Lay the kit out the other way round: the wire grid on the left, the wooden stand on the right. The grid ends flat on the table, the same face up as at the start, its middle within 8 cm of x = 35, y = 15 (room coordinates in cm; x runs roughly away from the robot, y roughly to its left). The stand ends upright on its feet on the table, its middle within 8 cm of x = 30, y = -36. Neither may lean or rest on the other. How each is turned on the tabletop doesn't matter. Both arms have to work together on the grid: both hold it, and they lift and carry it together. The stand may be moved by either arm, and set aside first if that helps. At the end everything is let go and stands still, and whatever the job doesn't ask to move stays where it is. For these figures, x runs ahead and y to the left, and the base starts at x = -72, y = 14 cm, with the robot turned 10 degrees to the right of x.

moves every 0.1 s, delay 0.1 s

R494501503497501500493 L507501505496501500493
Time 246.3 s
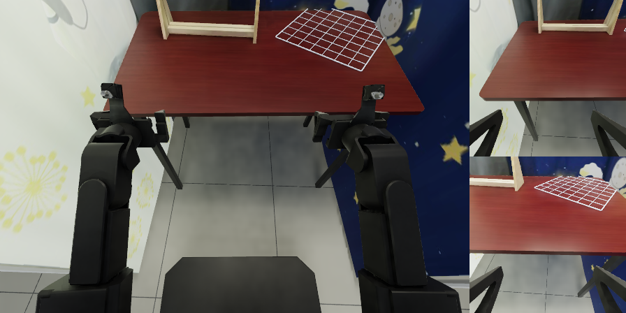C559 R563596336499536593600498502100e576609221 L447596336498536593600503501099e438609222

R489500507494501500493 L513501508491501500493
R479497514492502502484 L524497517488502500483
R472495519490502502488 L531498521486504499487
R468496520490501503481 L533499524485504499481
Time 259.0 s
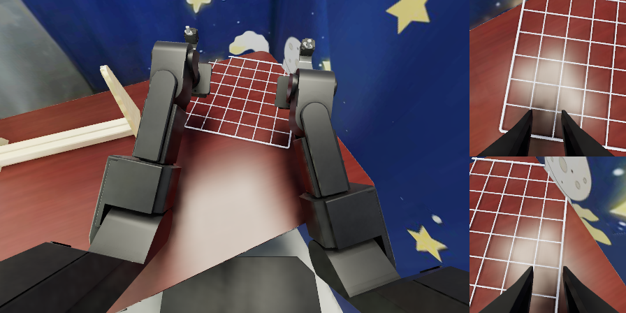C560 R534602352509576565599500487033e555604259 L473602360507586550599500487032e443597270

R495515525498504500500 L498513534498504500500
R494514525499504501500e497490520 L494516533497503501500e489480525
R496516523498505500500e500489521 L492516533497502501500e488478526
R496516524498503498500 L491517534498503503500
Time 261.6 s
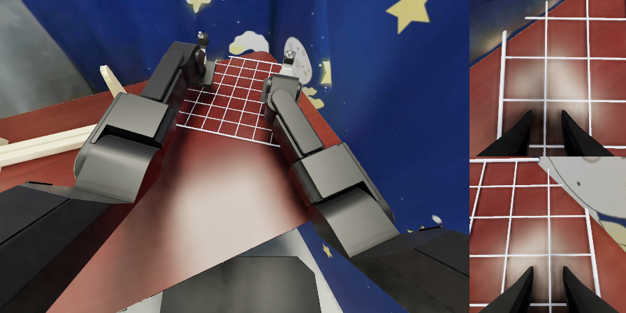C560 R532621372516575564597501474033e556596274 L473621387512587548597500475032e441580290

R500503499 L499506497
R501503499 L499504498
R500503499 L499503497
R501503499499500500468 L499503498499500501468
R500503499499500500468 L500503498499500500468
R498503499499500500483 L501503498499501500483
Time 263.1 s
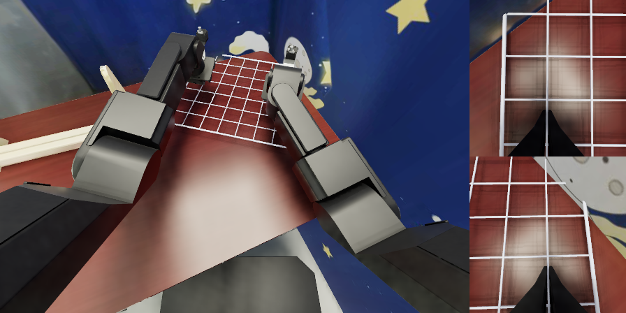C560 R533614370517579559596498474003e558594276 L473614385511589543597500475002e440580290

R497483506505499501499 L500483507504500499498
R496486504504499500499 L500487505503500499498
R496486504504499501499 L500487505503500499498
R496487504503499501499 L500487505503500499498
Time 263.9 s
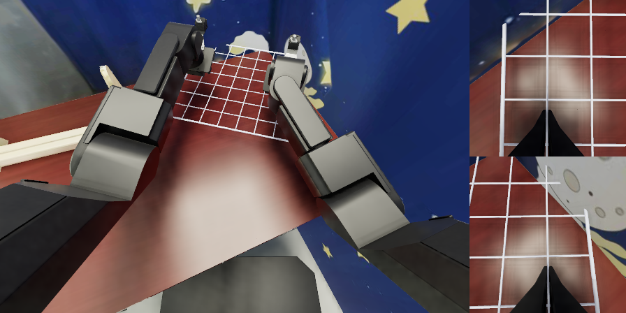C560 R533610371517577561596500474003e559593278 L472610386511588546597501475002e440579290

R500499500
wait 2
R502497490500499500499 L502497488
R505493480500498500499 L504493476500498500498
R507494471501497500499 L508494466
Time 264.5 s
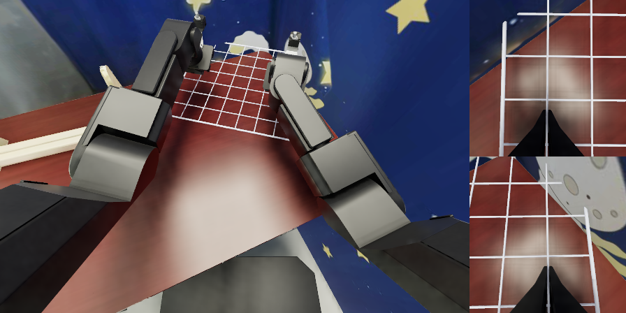C560 R533607369516577562597500475003e561594276 L472607383511588547597500477002e439582288

R508499466500497501499 L510498462501499500498
R507498467 L509496462501498500498
R507496467501498500499 L509493464
R507497466501498500499 L509493464502499500498e494517478
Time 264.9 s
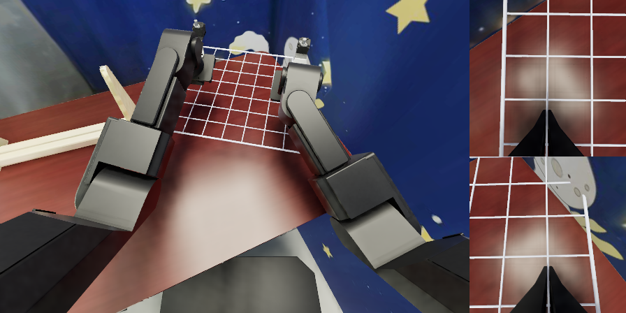C560 R536604355514576563598500479003e568598267 L475605367510588547598499481002e438591277

R508499465500498500499 L509496462e493515478
R503503476 L506499475
R502504476 L504500475501500501498
R503505469499499500499 L504501468
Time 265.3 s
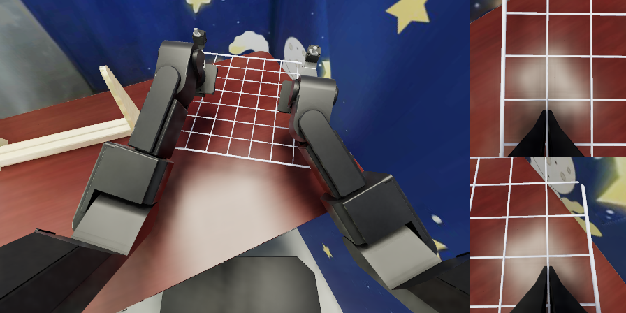C560 R537603347513576564598500480003e572601261 L476603357509588547598499483002e435595271

R504506462 L506502460
R503508474e500512474 L505504473
R499507475499498501499e495512473 L500501475502502505498e461485505
R501507469 L502502470e462482505
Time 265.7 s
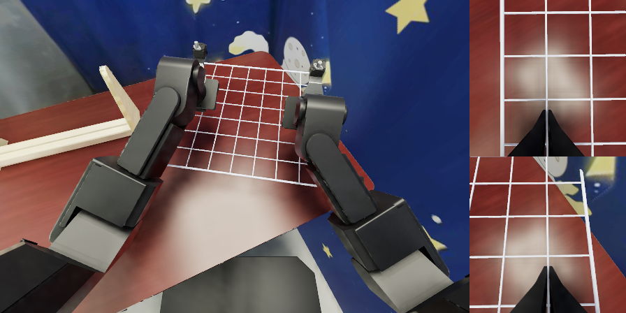C560 R538603336513575565598498483003e574604252 L477604346509588547599496487003e427595268

R500510460498500502499 L502504461501504504498
R501508474 L502503475500503502498
R500508475e492510470 L501504475e483492499
R500511468e489511460 L501508468e481491497
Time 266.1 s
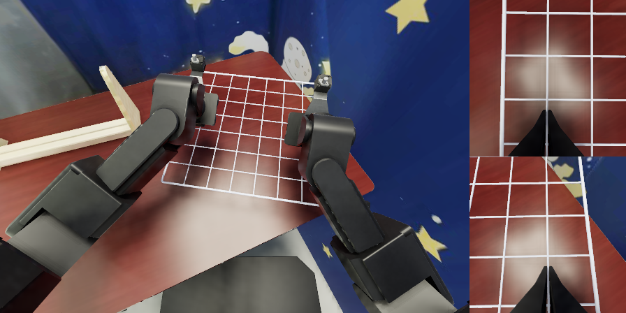C560 R538604324512574566599498484003e573608240 L477605333508588548599498486002e415589269

R498517456497501503499 L501509459500502502498
R499512472497500502499 L501505474
R500510474 L501505475
R501511469e487506457 L499509469e488496495
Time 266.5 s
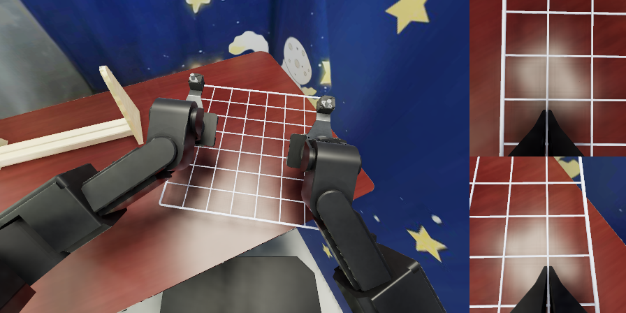C560 R538606314512574566599498484003e571610227 L477607322508587548599498486002e410587267

R498516459e484506444 L500512461
R497516470496502504499 L500509473499503502498
R500515482498501502499 L501512482e494497499
R501517486 L501514487e495498499
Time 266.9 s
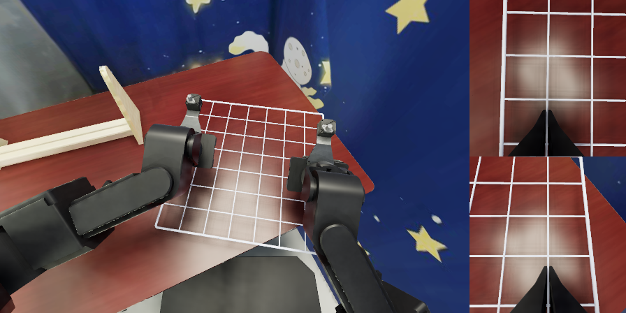C560 R538609305511574566599499484003e569611216 L476610314508587549599499486002e407587265

R500523481496500501499e492499467 L501518482
R501521483496500500499e490499471 L500516484
R499519489496502501499 L500515489
R499518493497501501499 L500513494e498497503
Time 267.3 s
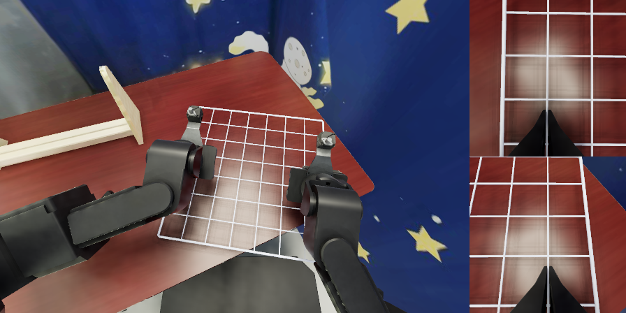C560 R538614301511574566599499484003e568610209 L476615310508587549599499485002e406586265

R499518495497501501499 L500513496e498495507
R499519494496501501499 L500512497
R500518496496501500499 L499512498
R500519495496500500499 L499513497
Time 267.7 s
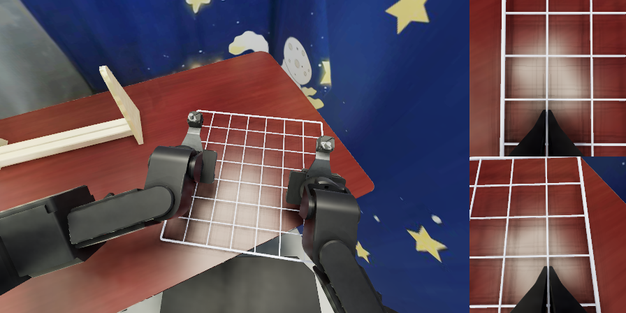C560 R538617301511574567599500484003e568610208 L476618310508587549599499485002e405585265

R500519494496501500499 L499512496e500498503
R501516493496501500499e495499490 L499510495e500497504
R501512495497501500499 L500507496
R500510495497501501499 L500505497
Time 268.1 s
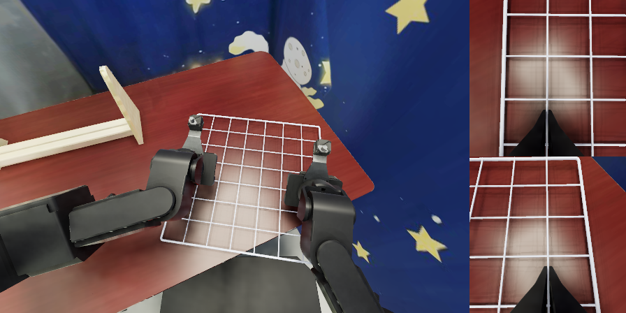C560 R538619301511574566599499484003e567610207 L476620310508587548599499485002e405585266

R500510495497501501499 L500505497
R500509495497501501499 L500505497
R500509495497501501499 L500505497
R499508497 L500504498
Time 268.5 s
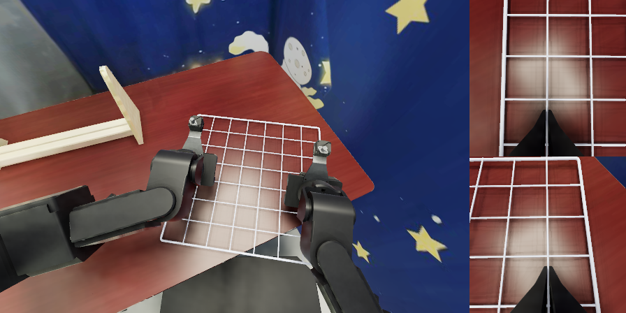C560 R538620300511575565599500484003e567610206 L476621309508588548599500485002e405585266

R499506498 L500502499
R500503498
R500502499
hold
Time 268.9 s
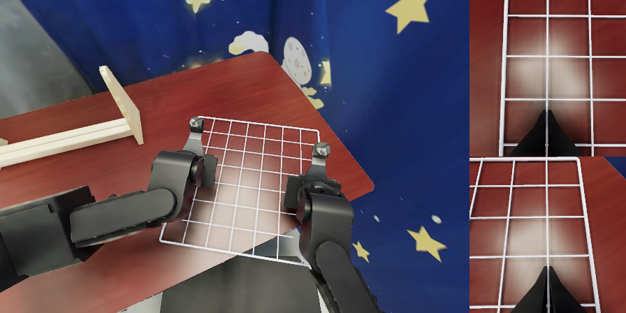C560 R538621300511576564599500483003e566610206 L476621309507588547599500485002e405585266

hold
L500499500500500500514
L500498500500500500508
L500496500501500500519
L500494502501499500513
L499482502500500500513e498484519
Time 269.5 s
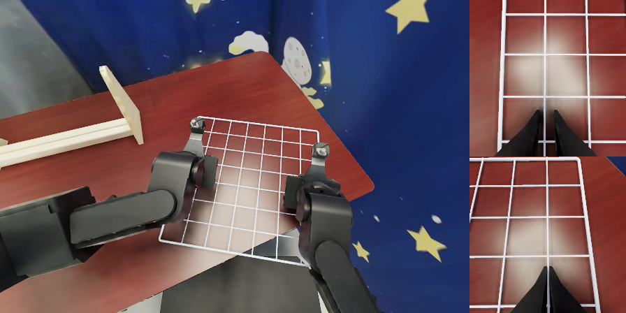C560 R537621300511576564599500484002e566610205 L476621308507588547599500484023e405583268

L498470503501500500506e496476527
L482462503501506501512
L464467499498510502510
L451478499498508503513
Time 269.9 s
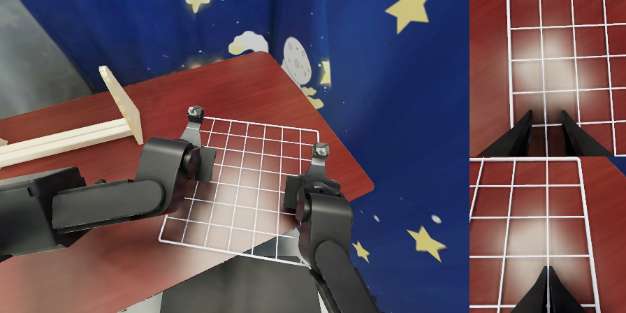C560 R537621300511576564599500483002e566610205 L469610306511591541596501473039e396572270

L456484502500508502509e452460478
L460492499498508502505e458461476
L471492503501503503500
L471494503500502502508
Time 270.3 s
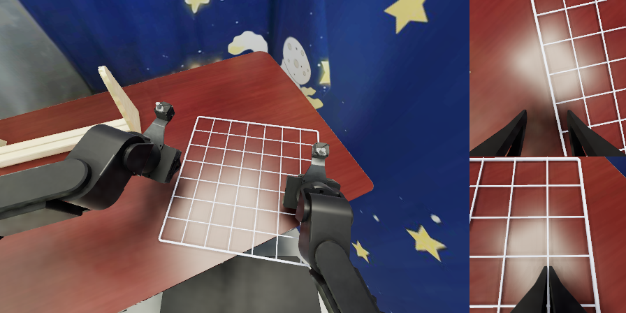C560 R537621300510576564599500484002e566610205 L455607306511592538594503465045e381560262

L472495499498509501508
L451494502499506504500
L464497503499501503500
L468499503498502503508
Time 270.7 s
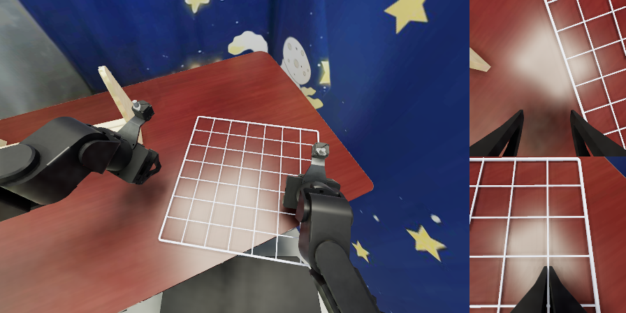C560 R537621300510576564599500484002e566610205 L445605304514593534588503453052e372549253

L469500499497508502508
L449497503498505506505
L462498505498500505500
L468496507500502503508
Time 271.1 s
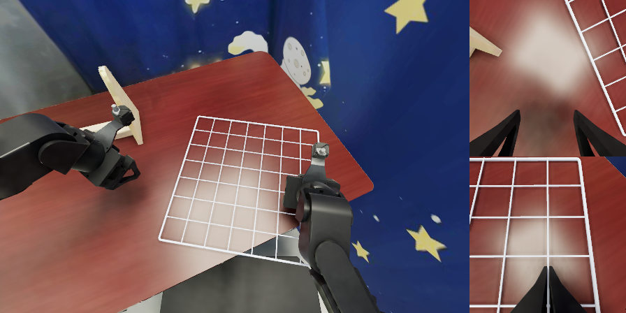C560 R537621300510576564599500484002e566610205 L435606301517595525580501440062e366537245

L468496503498507502508
L448495504498505506505
L462496508500501504500
L466497509499501503508
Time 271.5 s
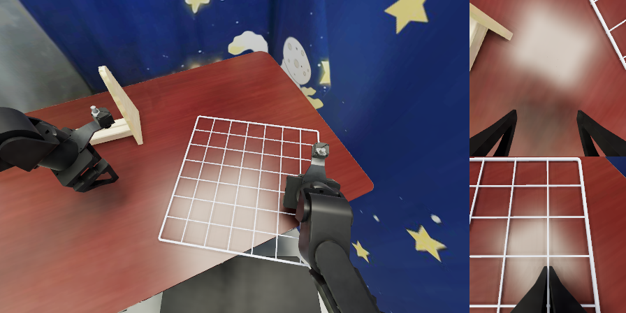C560 R537621300511576564599500484002e566610205 L423605300517597519572501431069e364530240

L466497507498507502507
L452495510499506505500
L448496515498506506506
L453497520498507505506
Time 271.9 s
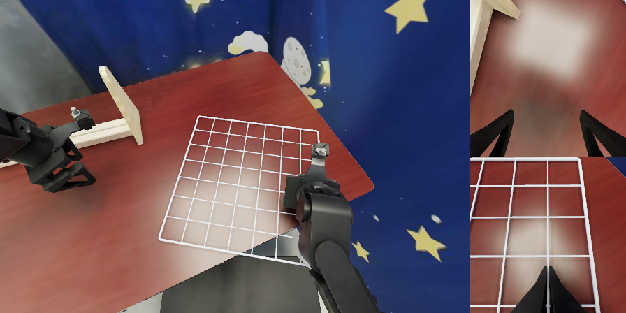C560 R537621300511576564599500484002e566610205 L410605301516598510559499419078e363526238

L457497523500505505500
L464499529500505505500
L470501533499508504500
L473501539500507503500e507522524
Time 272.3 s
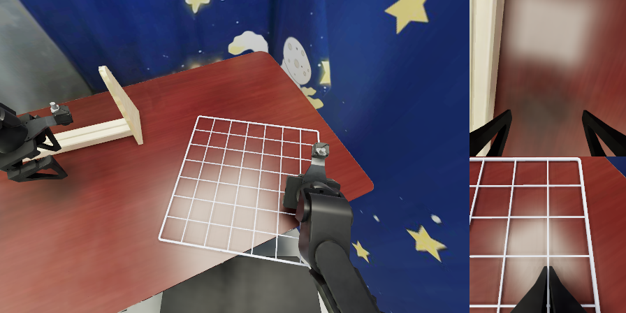C560 R537621300511576564599500484002e566610205 L397605309511599505546499411079e364529242

L474502539500505504500e509522526
L480502537501503503500
L485502532500503502500
L487500526500502502500
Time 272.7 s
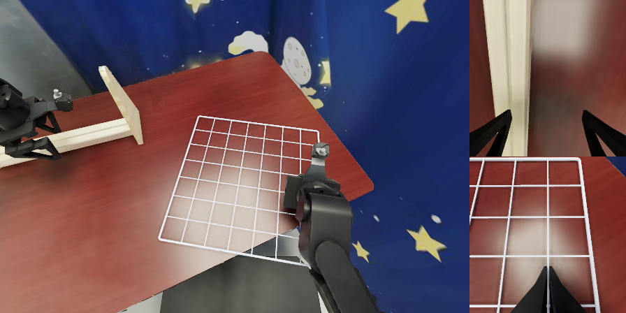C560 R537621300511576564599500484002e566610205 L391606320507600503537500407079e367534251

L489500519501500502500
L491501514500500501500
L493500513500501501500
L494500515500501501500
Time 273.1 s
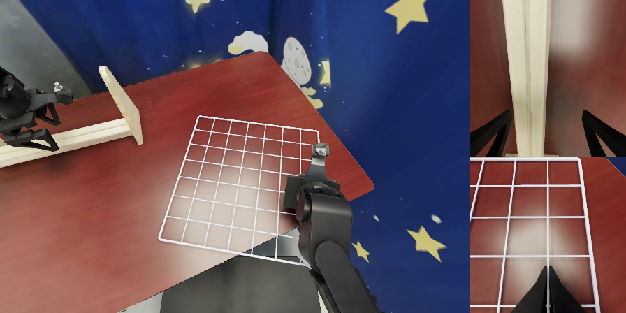C560 R537621300511576564599500484002e566610205 L388607324505600502534500406079e369536256

L496501512
L495501511500500501500
L495500509
L497499511501500500500
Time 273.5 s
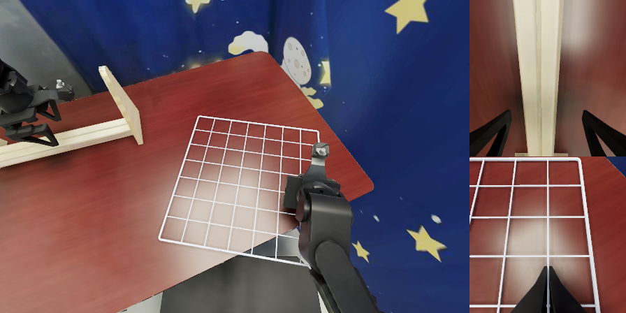C560 R537621300511576564599500484002e566610205 L387607327504600501532500405079e371537260

L497500509
L499499507
L498498505
L499498505
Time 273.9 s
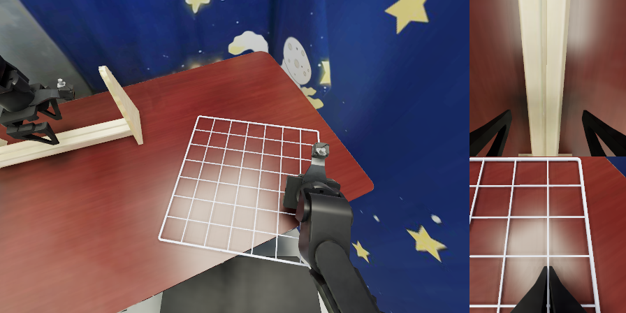C560 R537621300511576564599500484002e566610205 L386608328504600501531499405079e372537261

L500498504
L500498504
L501498504
L501498504
L500499503
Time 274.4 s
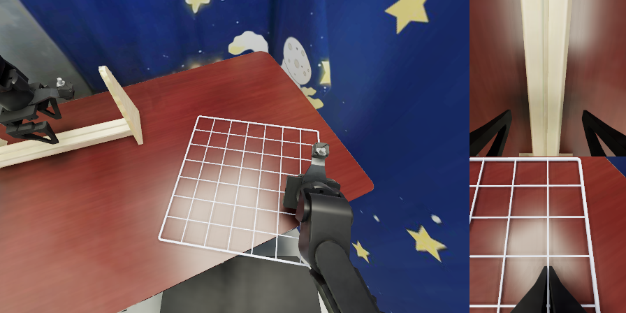C560 R537621300511576564599500484002e566610205 L386607329504600501532500405079e372537261

hold
hold
hold
hold
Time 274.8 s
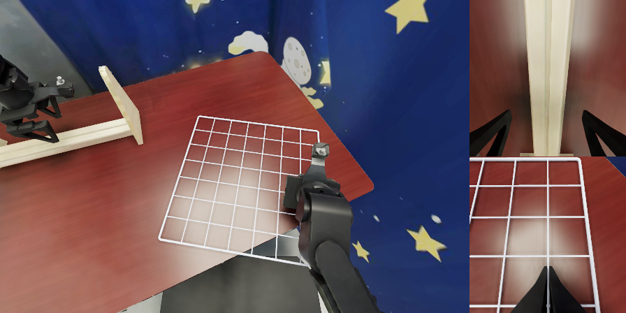C560 R537621300511576564599500484002e566610205 L386607329504600501532500405079e372538262

L500509500500501500500
L500517500
L502526498
L501532495
L501528496
